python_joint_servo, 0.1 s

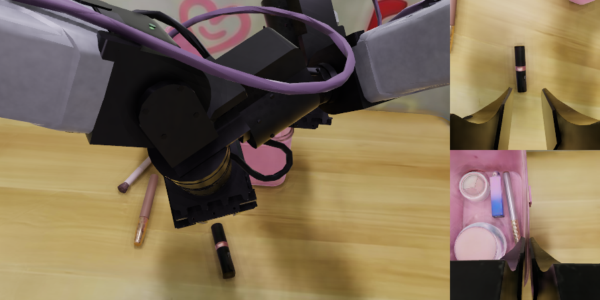R joints 31 92 50 2 26 20, 385 -78 106, 82 -3 -57, -4 -100 0, 5. L joints -58 76 50 -41 -29 -69, 195 21 105, 59 -1 -81, 24 -95 19, 31. Camera -92 -4 458, 74 4 -67, 7 -100 1
right.servo_j([0.537, 1.600, 0.877, 0.034, 0.461, 0.349])
right.gripper.move(0.005)
left.servo_j([-1.008, 1.334, 0.867, -0.724, -0.510, -1.212])
left.gripper.move(0.031)

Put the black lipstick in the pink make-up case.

right.gripper.move(0.000)
left.servo_j([-1.066, 1.393, 0.742, -0.577, -0.585, -1.315])
left.gripper.move(0.036)
